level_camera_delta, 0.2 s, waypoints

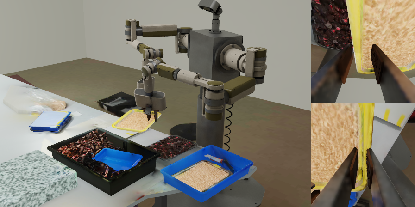R -49 691 1795, 1 100 -4, 37 3 93, 12. L -15 685 1666, 9 91 40, -94 -6 35, 30. Camera 870, 0 34 94, 100 0 0

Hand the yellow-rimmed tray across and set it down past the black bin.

R500500500500500500488 L500487500500500500499
